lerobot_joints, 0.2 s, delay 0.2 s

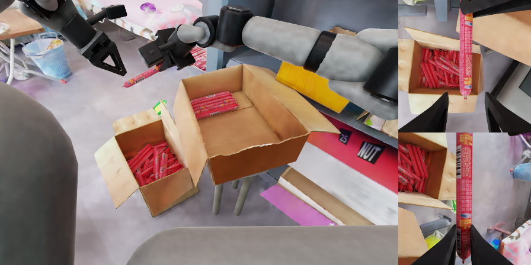R joints -65 15 -54 -87 -16 4 -52, 585 163 593, 32 60 -73, 52 53 67, 14. L joints -51 66 -23 -109 26 65 -76, 527 259 616, 16 -47 -87, -79 -59 17, 39. Torso joints 127. Base. Camera 64 58 864, 69 0 -72, -1 -100 0
{"right_j1.pos": -65.0, "right_j2.pos": 15.4, "right_j3.pos": -54.5, "right_j4.pos": -87.5, "right_j5.pos": -15.6, "right_j6.pos": 4.1, "right_j7.pos": -52.1, "right_grip.pos": 15, "left_j1.pos": -50.8, "left_j2.pos": 66.5, "left_j3.pos": -22.8, "left_j4.pos": -108.8, "left_j5.pos": 26.0, "left_j6.pos": 64.5, "left_j7.pos": -76.1, "left_grip.pos": 43, "t1.pos": 127.2, "forward.pos": 0.0, "left.pos": 0.0, "turn_left.pos": 0.0}

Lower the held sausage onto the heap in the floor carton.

{"right_j1.pos": -65.0, "right_j2.pos": 15.4, "right_j3.pos": -54.5, "right_j4.pos": -87.5, "right_j5.pos": -15.6, "right_j6.pos": 4.1, "right_j7.pos": -52.1, "right_grip.pos": 0, "left_j1.pos": -50.9, "left_j2.pos": 66.3, "left_j3.pos": -22.9, "left_j4.pos": -108.7, "left_j5.pos": 25.9, "left_j6.pos": 64.4, "left_j7.pos": -76.3, "left_grip.pos": 45, "t1.pos": 127.2, "forward.pos": 0.0, "left.pos": 0.0, "turn_left.pos": 0.0}
